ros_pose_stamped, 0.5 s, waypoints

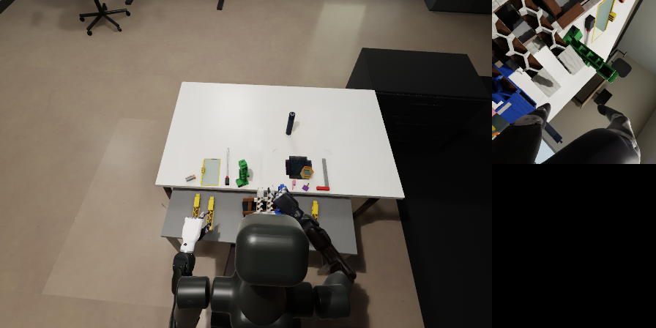R 459 -52 164, 77 47 -43, -1 68 73, 56, tips -9 75 175, -10 145 187, -17 88 124, -37 96 123, -56 103 119. L 320 230 148, 70 -45 -55, 67 14 73, 44, tips -11 89 166, -12 156 169, 6 108 114, 22 106 114, 43 109 112. Camera -90 49 1281, 53 3 -85, 6 -100 1
right_pose: {position: {x: 0.4589, y: -0.0520, z: 0.1642}, orientation: {x: 0.167, y: 0.829, z: 0.360, w: 0.393}}
right_gripper: {position: 0.0562}
right_thumb: {thumb_x: -0.0095, thumb_y: 0.0754, thumb_z: 0.1755}
right_index: {index_x: -0.0102, index_y: 0.1454, index_z: 0.1873}
right_middle: {middle_x: -0.0168, middle_y: 0.0884, middle_z: 0.1243}
right_ring: {ring_x: -0.0367, ring_y: 0.0964, ring_z: 0.1233}
right_little: {little_x: -0.0561, little_y: 0.1029, little_z: 0.1194}
left_pose: {position: {x: 0.3196, y: 0.2303, z: 0.1476}, orientation: {x: 0.645, y: 0.599, z: 0.116, w: 0.460}}
left_gripper: {position: 0.0440}
left_thumb: {thumb_x: -0.0106, thumb_y: 0.0887, thumb_z: 0.1663}
left_index: {index_x: -0.0122, index_y: 0.1555, index_z: 0.1693}
left_middle: {middle_x: 0.0061, middle_y: 0.1085, middle_z: 0.1138}
left_ring: {ring_x: 0.0224, ring_y: 0.1063, ring_z: 0.1137}
left_little: {little_x: 0.0428, little_y: 0.1087, little_z: 0.1125}

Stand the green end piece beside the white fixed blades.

right_pose: {position: {x: 0.4975, y: -0.0024, z: 0.1671}, orientation: {x: 0.036, y: 0.842, z: 0.275, w: 0.462}}
right_gripper: {position: 0.0625}
right_thumb: {thumb_x: -0.0095, thumb_y: 0.0756, thumb_z: 0.1754}
right_index: {index_x: -0.0102, index_y: 0.1452, index_z: 0.1873}
left_pose: {position: {x: 0.3077, y: 0.2619, z: 0.1624}, orientation: {x: 0.654, y: 0.580, z: 0.144, w: 0.464}}
left_gripper: {position: 0.0497}
left_thumb: {thumb_x: -0.0105, thumb_y: 0.0891, thumb_z: 0.1662}
left_index: {index_x: -0.0122, index_y: 0.1551, index_z: 0.1693}
